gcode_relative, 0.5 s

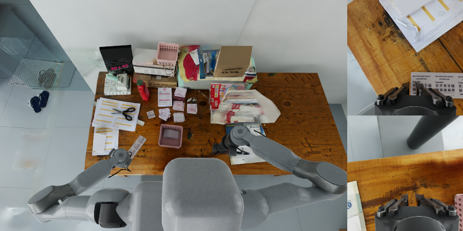R 285 -236 140, -8 21 -97, 12 97 20, 18. L 254 318 17, 11 18 -98, 84 -54 0, 15. Camera 35 24 1322, 38 -2 -92, 0 -100 2

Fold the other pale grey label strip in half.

T1 G91 G1 X0.0 Y0.0 Z0.0 A0.0 B0.0 C0.0 S18.1
T2 G91 G1 X0.1 Y1.1 Z0.0 A-0.1 B0.1 C0.1 S0.0
